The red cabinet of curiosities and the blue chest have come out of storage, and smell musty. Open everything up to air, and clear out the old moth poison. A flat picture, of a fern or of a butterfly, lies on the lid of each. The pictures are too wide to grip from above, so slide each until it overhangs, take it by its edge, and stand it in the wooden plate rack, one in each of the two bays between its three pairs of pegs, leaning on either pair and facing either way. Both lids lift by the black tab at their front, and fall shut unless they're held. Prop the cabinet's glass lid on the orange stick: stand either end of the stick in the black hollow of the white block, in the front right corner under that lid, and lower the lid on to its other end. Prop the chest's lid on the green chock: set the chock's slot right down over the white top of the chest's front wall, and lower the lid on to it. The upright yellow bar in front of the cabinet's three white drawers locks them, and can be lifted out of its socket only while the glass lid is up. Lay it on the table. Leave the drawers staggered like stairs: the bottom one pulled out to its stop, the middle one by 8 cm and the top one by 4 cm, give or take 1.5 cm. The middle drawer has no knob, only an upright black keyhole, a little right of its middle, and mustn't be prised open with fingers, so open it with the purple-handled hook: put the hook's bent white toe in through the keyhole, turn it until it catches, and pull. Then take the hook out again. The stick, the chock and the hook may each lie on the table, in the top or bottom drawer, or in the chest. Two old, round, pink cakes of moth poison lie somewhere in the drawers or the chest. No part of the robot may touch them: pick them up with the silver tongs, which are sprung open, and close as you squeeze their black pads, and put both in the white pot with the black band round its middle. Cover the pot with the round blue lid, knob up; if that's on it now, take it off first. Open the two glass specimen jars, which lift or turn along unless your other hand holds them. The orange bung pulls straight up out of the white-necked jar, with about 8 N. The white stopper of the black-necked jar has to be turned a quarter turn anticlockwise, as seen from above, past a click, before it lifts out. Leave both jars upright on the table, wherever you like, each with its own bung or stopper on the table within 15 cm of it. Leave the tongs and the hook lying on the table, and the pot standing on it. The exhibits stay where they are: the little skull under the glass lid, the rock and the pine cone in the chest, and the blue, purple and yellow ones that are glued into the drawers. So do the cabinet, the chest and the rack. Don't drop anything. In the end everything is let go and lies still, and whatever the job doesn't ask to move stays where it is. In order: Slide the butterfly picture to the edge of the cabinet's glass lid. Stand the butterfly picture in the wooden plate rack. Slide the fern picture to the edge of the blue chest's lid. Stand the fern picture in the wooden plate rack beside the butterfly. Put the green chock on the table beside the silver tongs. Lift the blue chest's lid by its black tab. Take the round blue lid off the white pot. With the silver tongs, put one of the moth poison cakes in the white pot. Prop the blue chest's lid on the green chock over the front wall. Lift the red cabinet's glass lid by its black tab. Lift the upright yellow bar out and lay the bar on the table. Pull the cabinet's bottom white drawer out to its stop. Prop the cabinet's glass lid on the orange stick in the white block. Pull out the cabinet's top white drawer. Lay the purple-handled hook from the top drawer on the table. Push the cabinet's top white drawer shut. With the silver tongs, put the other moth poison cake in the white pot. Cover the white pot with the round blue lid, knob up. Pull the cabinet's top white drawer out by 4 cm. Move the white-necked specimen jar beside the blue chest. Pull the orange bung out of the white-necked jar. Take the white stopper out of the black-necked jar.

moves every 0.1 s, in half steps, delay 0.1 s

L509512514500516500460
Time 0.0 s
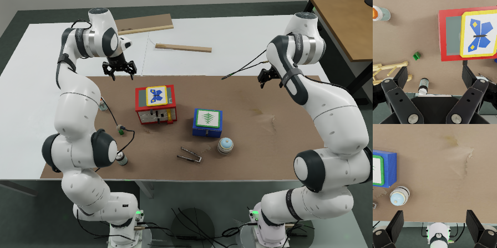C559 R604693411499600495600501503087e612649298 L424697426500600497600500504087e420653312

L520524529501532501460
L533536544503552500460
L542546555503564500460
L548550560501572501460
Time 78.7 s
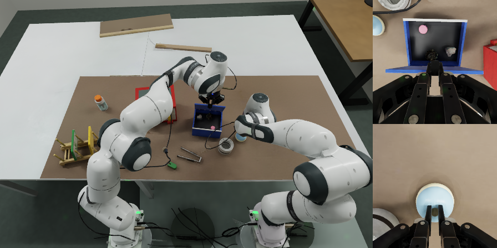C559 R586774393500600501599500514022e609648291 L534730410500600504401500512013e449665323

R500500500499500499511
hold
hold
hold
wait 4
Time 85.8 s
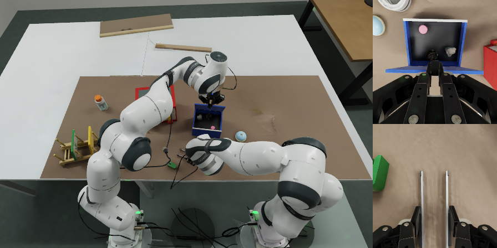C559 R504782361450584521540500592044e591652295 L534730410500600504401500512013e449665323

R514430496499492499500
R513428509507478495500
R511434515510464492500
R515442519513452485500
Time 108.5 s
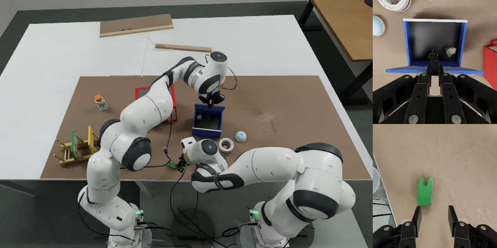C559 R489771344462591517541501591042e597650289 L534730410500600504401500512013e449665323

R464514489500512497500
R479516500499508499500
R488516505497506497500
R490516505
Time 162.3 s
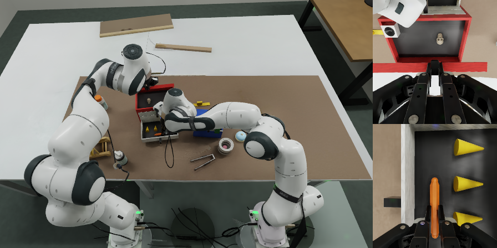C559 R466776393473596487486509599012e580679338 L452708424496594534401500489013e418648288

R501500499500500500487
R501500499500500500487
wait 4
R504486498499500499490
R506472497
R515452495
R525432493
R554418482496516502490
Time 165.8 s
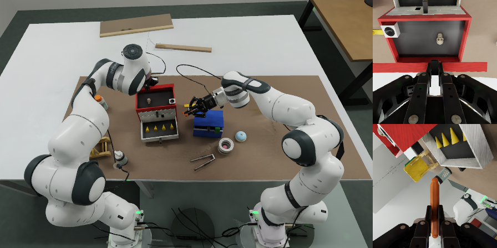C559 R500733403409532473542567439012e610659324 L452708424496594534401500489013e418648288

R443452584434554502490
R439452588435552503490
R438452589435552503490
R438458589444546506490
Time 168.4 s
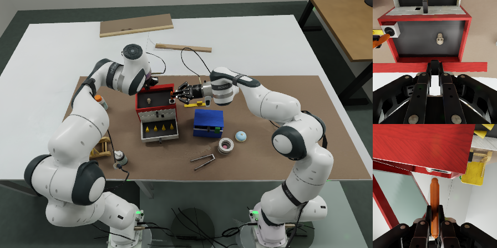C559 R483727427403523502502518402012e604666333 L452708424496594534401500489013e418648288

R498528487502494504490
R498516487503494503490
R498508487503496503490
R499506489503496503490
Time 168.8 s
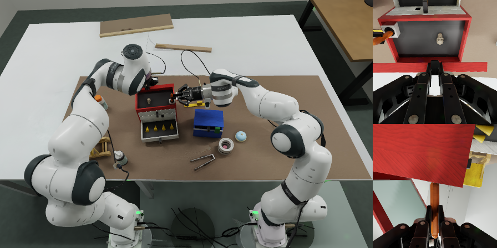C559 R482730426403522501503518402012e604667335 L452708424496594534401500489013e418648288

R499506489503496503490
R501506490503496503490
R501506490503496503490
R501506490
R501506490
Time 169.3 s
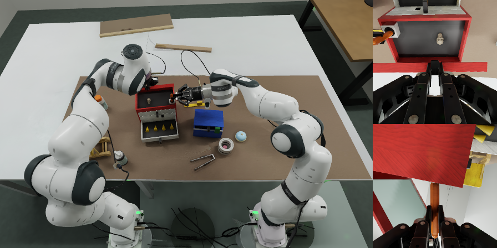C559 R482730426402522501503519402012e604667335 L452708424496594534401500489013e418648288

R502506491
R502506491
R503506494
R503506494
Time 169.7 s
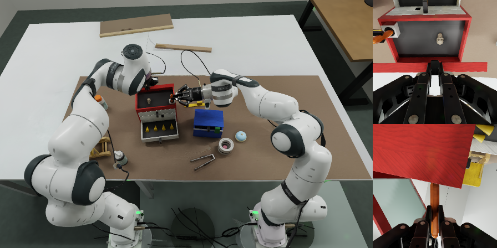C559 R482730426402521500504519402012e604667335 L452708424496594534401500489013e418648288

R501504496
R501504496
R501504496
R501504496
R501504499
R501504499
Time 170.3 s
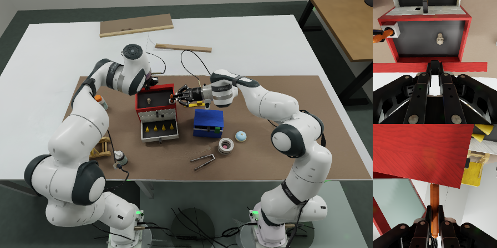C559 R482730425402521500504519402012e604667335 L452708424496594534401500489013e417648287

R501504499
R501504499
R501504499
R501504499
R501504499 L499514483503500500490
R501504499 L500526467508498500490
R501504499 L499540456510496501490
R501504499 L500548449510496501490
R501504499 L500550452510496501490
R501504499 L499544462510494501490
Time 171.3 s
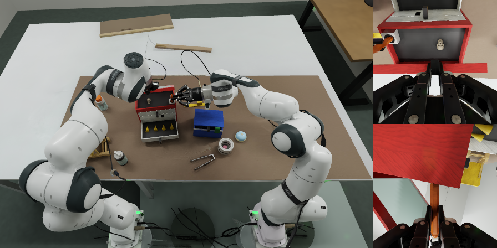C559 R482730425402521500504519402012e604667335 L452714419496593537401500489014e415648282

R501504499 L499536472510494501490
R501504499 L499528480510496501490
R501504499 L498516490508496500490
R501504499 L499506499507496501490
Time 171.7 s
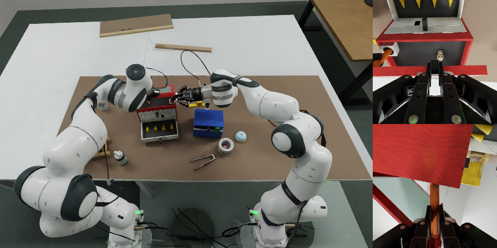C559 R482730425402521500504519402012e604667335 L453720414496592538401500489014e414648278

R501504499 L499496504506496500490
R501504499 L497494506
R501504499 L497494506504496501520
R501504499 L497494506504496501520
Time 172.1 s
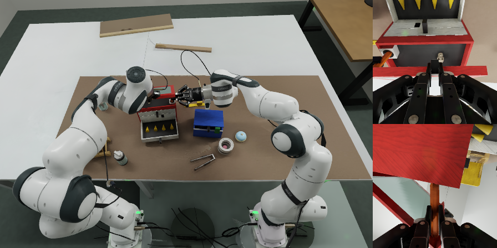C559 R482730425402521500504519402012e604667335 L453720414496592539401500489013e414648278

R501504499 L497494506504496501520
R501504499 L496496502503496500512
R501504499 L487494499
R501504499 L486494501
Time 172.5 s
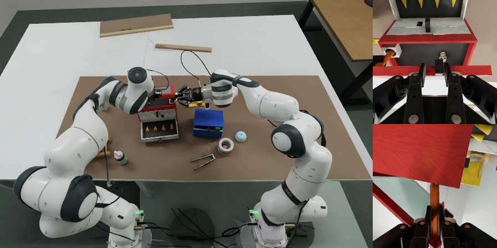C559 R482730425402521500504519402012e604667335 L454720415496592540401501489033e414648278

R501504499 L486494501
R501504499 L487494499
R501504499 L487494499
R501504499 L487494499
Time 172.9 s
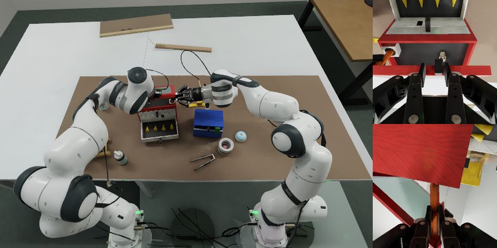C559 R482730425402521500504519402012e604667335 L454720415496592540401501488033e414648278

R501504499 L489496498
R501504499 L491496498
R501504499 L496500496
R501504499 L501502496
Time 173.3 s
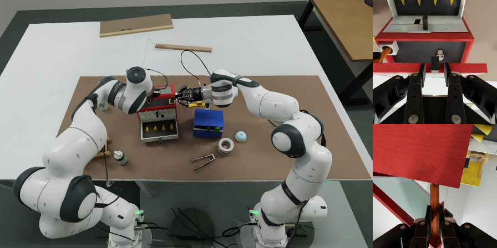C559 R482730425402521500504519402012e604667335 L452719415495591541401500487033e414648278

R501504499 L504502496
R501504499 L504502496
R501504499 L504502496
R501504499 L504502496
R501504499 L504502496
R501504499 L504502496
R501504499 L504502496
R501504499 L504502496
R501504499 L504502496
R501504499 L504502496
R501504499 L504502496
R501504499 L503500497
R501504499
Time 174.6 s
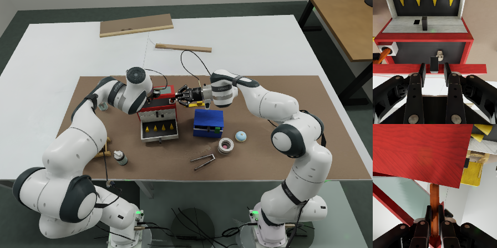C559 R482730425402521500504519402012e604667335 L453720415495591540401500488033e414648278

R501504499 L501496499
R501504499 L503496500
R501504499 L503496500
R501504499501500499517 L502482489
R501504499501500499517 L500470479499500501500
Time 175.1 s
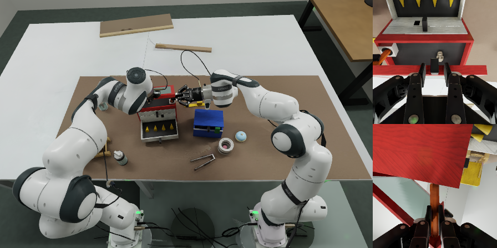C559 R482730425402521500504519402012e604667335 L453720414495592540401500488033e413648277

R503504500501500499517 L501456472
R500496506501500499508 L504446471
R501482514 L506448476
R499480513 L505454480
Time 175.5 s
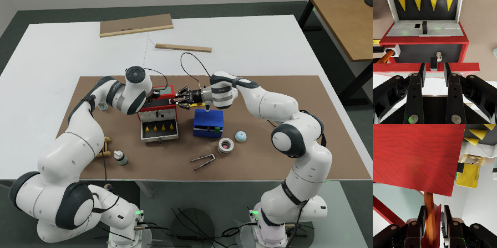C559 R482733423402522499505518402029e604667335 L453714410494592540401499488033e412648273

R499480513 L504468490
R499482513 L503480497
R516484503 L504486504
R535486494 L505490507
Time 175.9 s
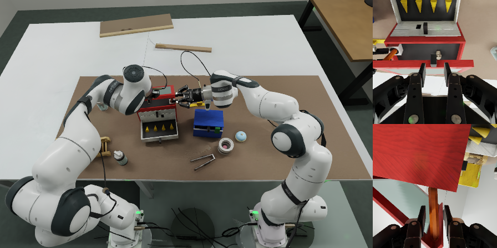C559 R482731425402521500505520402029e605667335 L453710407494592540401499488033e411649271

R553486489 L506492508
R566486481 L505492510
R572486477 L503492508
R575488474 L503494508
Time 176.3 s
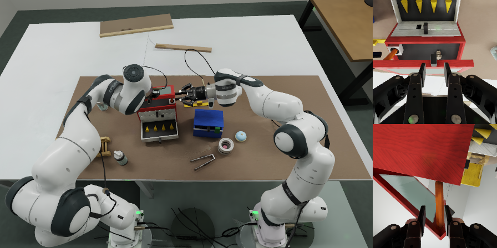C559 R490729427402521501503520402029e607665333 L453710407495592540401499488033e411649271

R571488481 L503494508
R566488487 L503496508
R546492485 L503498508
R527496482 L503500508
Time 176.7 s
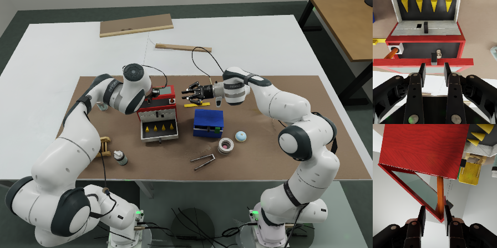C559 R499727428402521501503521402029e609663330 L453709408495592540401499488033e411649271

R513498477 L502502507
R506500476 L502502504
R506500476
R506500481
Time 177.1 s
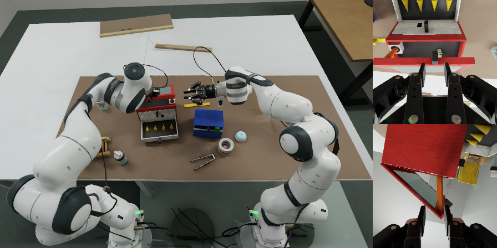C559 R500727426402521500504520402029e610662329 L454709409494592540401499488033e412648272

R507498490
R504498496
hold
hold
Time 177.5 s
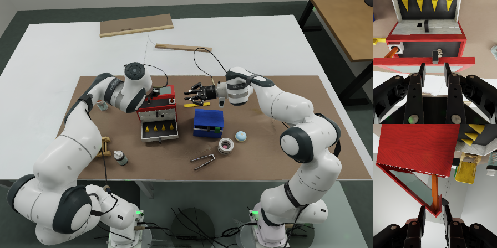C559 R501727425402522499505519402029e610661328 L454709409494592540401499488033e412648272

hold
hold
R495504490511496491522 L481488497501496499500
R492510479522490479522 L463474496500492500500
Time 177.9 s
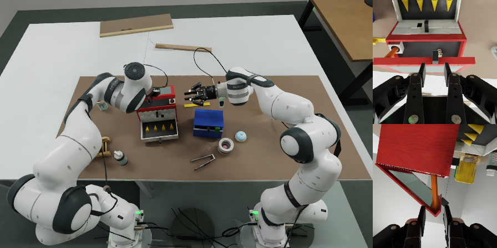C559 R501727425403523499505520402031e609660327 L454709409494592539401499488033e411648272

R490514464535484467520 L440456497500486500500
R485516454545480460507 L423444498501482501500
R483520450552478455500 L424446501501482501500
R485522448556476453500 L429452501501484501500
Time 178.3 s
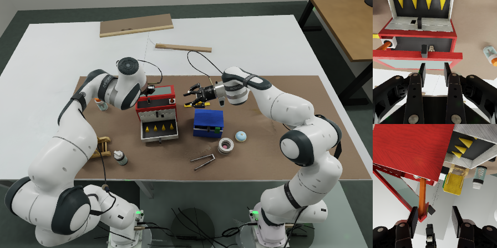C559 R500729418408539493521532408052e607658323 L445703408492592538402499481033e411649271

R486526450557474452500 L449468500501490501500
R485526454558474450500 L465482500503492503500
R481526461558472450500 L476490500
R474522466557472452500 L480494501504498501500
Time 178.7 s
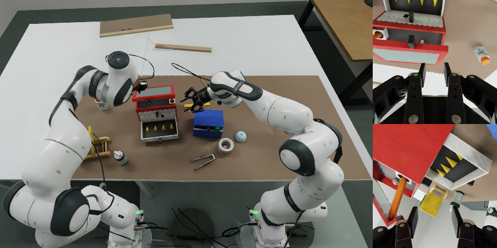C559 R497733409425566494548548426052e603655315 L440699408491592538403500477033e410649269

R465520473556472453500 L483494501
R458518481554472455500 L485496502
R446516489553470456500 L487496502
R436516496553470459500 L489498501
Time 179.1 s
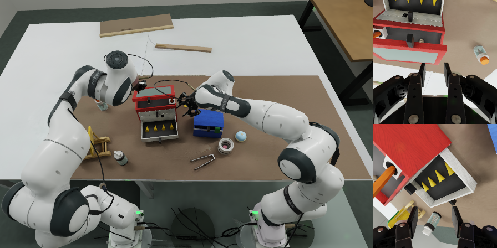C559 R493736405444583503569549446052e599654311 L439698408491592538403501476033e410649269

R422512502553468459500 L489498501
R410510510550466459500 L490498502
R397512515550466459500 L492500500
R389516521548464459500 L496502502
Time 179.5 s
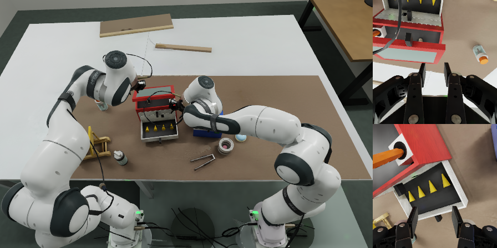C559 R486738403466592520587539471052e594655311 L438698408491592538403501476033e410649269

R387522524546464458500
R384524527546464455500
R384524530546464455500
R384526530546464455500
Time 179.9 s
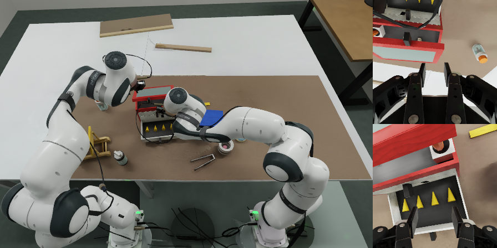C559 R475739405484590540598520494052e585660315 L438698409490591539403500476033e410649268

R400534531537472466500
R417540530528478475500
R434546532518484484500
R445548531511486491500
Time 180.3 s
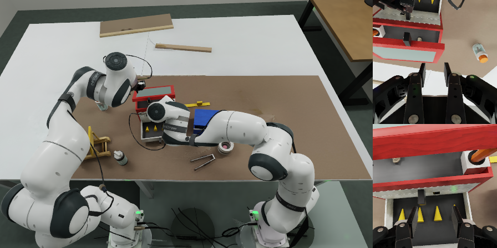C559 R466743408493583555600504507052e575666318 L438698409490591540403500477033e410649268

R449550527507488495500
R450552525504488498500
R453556519501488499500
R457558515500490500500
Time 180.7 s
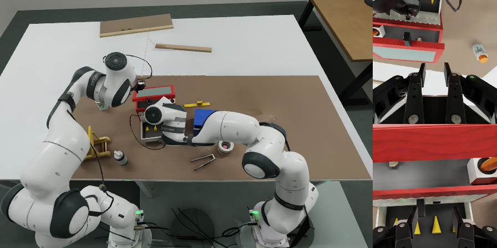C559 R466748413496582558600500508052e572670320 L438698409490591540403500476033e410649268

R457546509499490501500
R457544499496490502500
R459546495496490502500
R457544494496490502500
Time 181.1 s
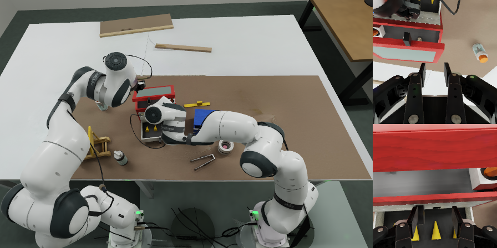C559 R465749415496581559600500508052e571671322 L438698409490591540403500477033e410649268

R457544494496490502500
R457544494496490502500
R463544493496490502500
R471530496497492500500
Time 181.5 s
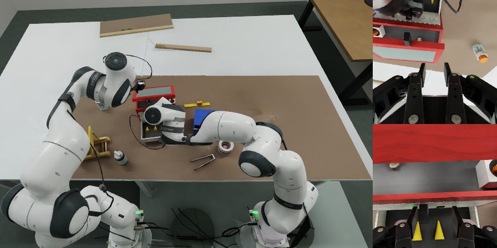C559 R462753414494582557599501510052e570673323 L438698409490591540403500477033e410649268

R485506502
R496486504
R503478503
R506484500
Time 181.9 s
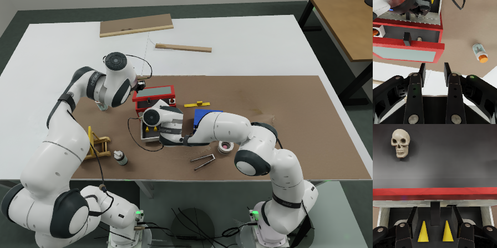C559 R459755415492582557599501512052e568675324 L438698409490591540403500476033e410649268

R510492495
R511496494
R511498494
R511498494
R511498494
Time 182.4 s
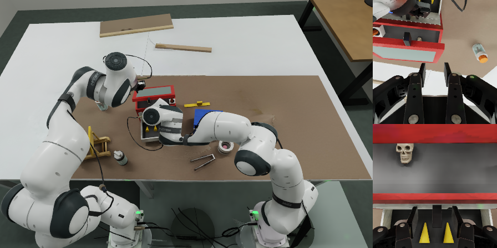C559 R459754415492582557599501513052e568675324 L438698409490591540403500476033e410649268

R511500494
R511502494
R510502495
R506502497
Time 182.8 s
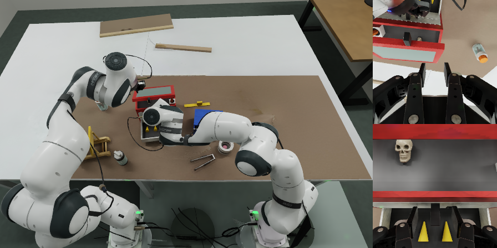C559 R460754414492582557599500513052e568675324 L438698409490591540403500476033e410649268

hold
hold
hold
hold
R499500501500500500460
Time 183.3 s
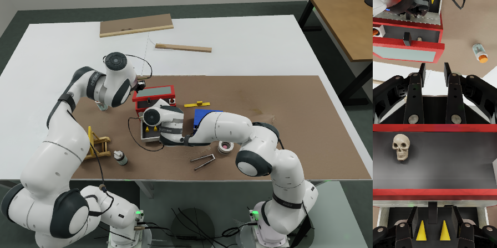C559 R460754414493582557599500513052e568674323 L438698409490591540403500476033e410649268

R499500501500500500460
R499500501500500500460
R497500500500500500467
R499500501500502500483
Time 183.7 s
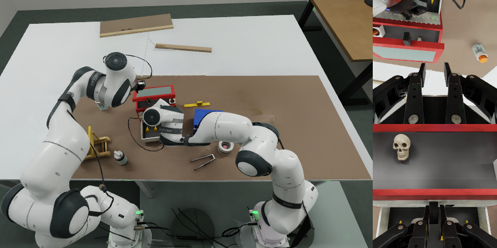C559 R460754414493582557599500513013e568674323 L438698409490591540403500476033e410649268

R499500501500502500486
R499500501500502500486
R499500501500502500486
R499500501
R499500501
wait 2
R508500483
R514498464
R517498445
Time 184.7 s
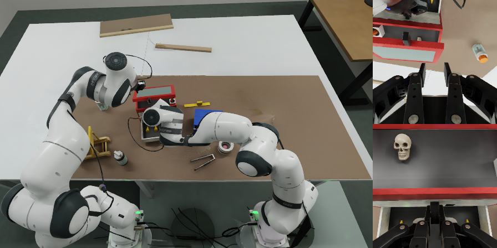C559 R460754413493582557599500512013e569673322 L438698409490591540403500476033e410649268

R522498428
R523498418
R524498414
R524498414
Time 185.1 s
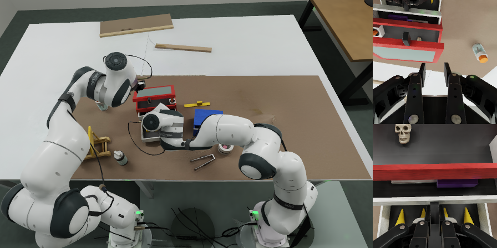C559 R462754404494582557599500511013e570670319 L438698409490591540403500476033e410649268

R524498414
R523498415
R523498418
R519498428
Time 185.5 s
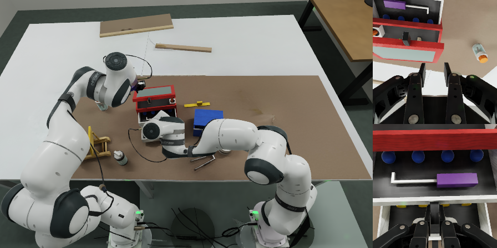C559 R463754394494582556599500511013e573666314 L438698409490591540403500476033e410649268

R515498438
R509500446
R503500449
R501500460
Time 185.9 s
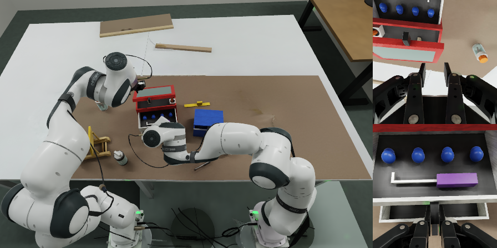C559 R464754387495582557599499511013e574663311 L438698409490591540403500476033e410649268

R500500470
R499500480
R498500485
R498500487
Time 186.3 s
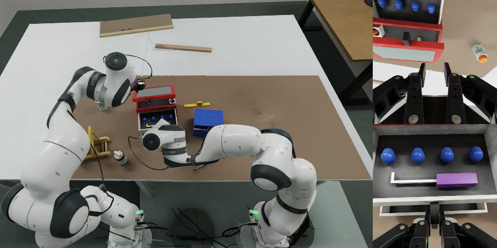C559 R464754384495582557599499510013e575663310 L438698409490591540403500476033e410649268

R498500490
R497500494
hold
R496500504
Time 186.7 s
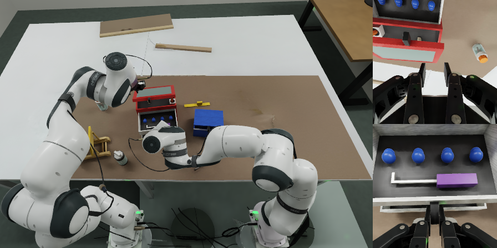C559 R465754382494582557599499511013e575662309 L438698409490591540403500476033e410649268

R496500504
R496500504
R496500504
R496500504
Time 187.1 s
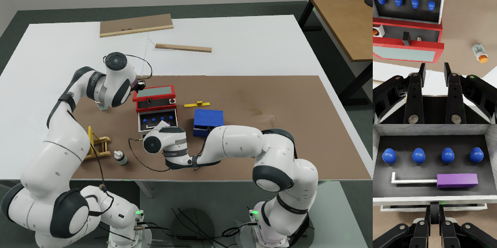C559 R465754383494582557599500512013e575662309 L438698409490591540403500476033e410649268

R497500503
R496500502
hold
hold
R497500500500498500522
